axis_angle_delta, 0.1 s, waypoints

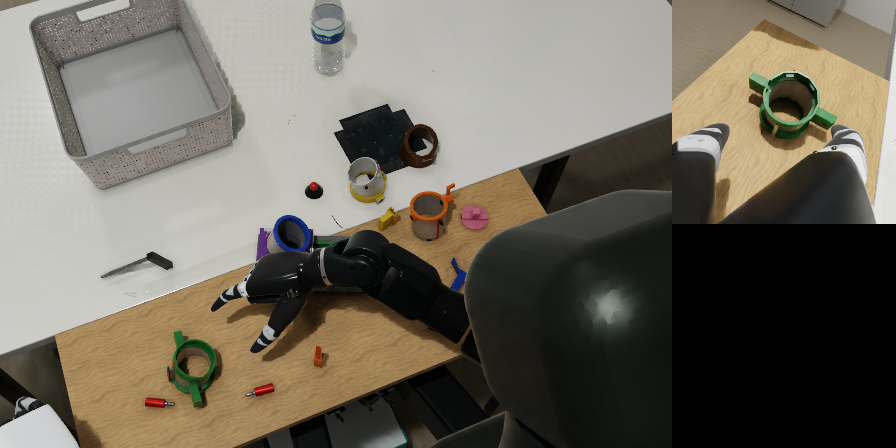R 401 183 94, -22 81 -54, 88 40 24, 73, tips -18 25 218, -11 112 212, -21 60 145, -42 70 137, -64 81 133. L 372 498 106, 65 29 -70, 71 10 70, 17, tips 24 99 183, 18 138 181, 26 99 132, 45 106 120, 66 117 112. Camera -4 184 1107, 44 -18 -88, -38 -93 0

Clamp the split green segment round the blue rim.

right position: -0.1 2.1 -0.2; rotation: 0.02 0.22 0.97 1.6; gripper: 8.1; thumb: 0.0 0.1 0.0; index: 0.0 0.0 0.0
left position: 0.0 0.0 0.0; rotation: -0.41 0.26 -0.87 0.6; gripper: 2.5; thumb: 0.0 0.1 0.0; index: 0.0 -0.1 0.0
